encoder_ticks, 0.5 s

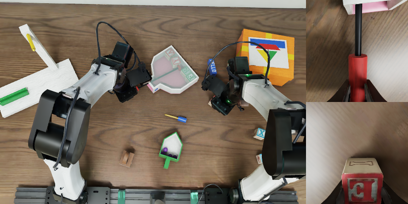R joints 2 104 58 -37 -8 -47, 326 -215 20, 10 14 -98, 76 -65 -1, 30. L joints -18 113 72 -40 9 41, 361 104 33, 11 -19 -98, -87 -50 0, 16. Camera 27 30 892, 33 -1 -95, 1 -100 2
2068,3236,2704,1632,1955,1518,30,1841,3330,2872,1590,2152,2518,16

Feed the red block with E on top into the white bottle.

2068,3236,2704,1632,1955,1518,0,1820,3320,2859,1614,2138,2446,0
